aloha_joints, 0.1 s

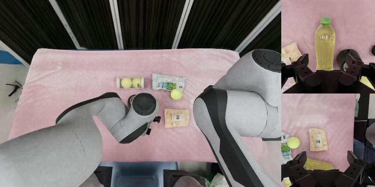R joints 0 -40 -1 -155 0 112 45, 320 -255 298, -5 1 -100, -100 1 5, 85. L joints -24 -5 -17 -155 5 158 107, 332 -29 132, 13 -4 -99, 30 95 0, 80. Camera 152 -12 873, 38 2 -93, 5 -100 0
[-0.412, -0.079, -0.300, -2.711, 0.096, 2.754, 1.865, 0.94, -0.005, -0.690, -0.016, -2.697, -0.006, 1.958, 0.783, 1.00]

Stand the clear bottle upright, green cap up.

[-0.417, -0.060, -0.297, -2.704, 0.095, 2.774, 1.877, 0.94, -0.005, -0.690, -0.016, -2.697, -0.006, 1.958, 0.783, 1.00]
